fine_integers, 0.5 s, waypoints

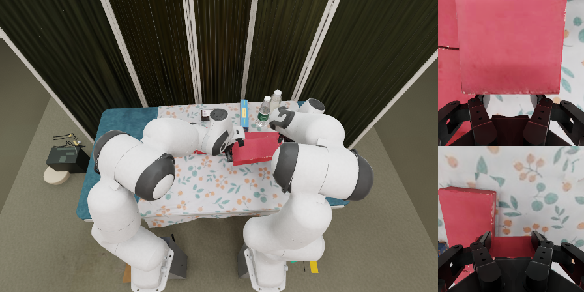R 464 -359 139, 1 19 -98, -99 -12 -4, 60. L 438 -100 119, 3 -16 -99, -99 -12 -1, 59. Camera -142 -38 1136, 53 -1 -85, -1 -100 0
46416,-35920,13858,-22371,19731,1766,5975,43795,-9963,11868,22729,-20092,1951,5933

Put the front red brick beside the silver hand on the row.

53177,-33483,12713,-21461,20799,2268,5984,52482,-10434,12787,21471,-20829,2131,5928
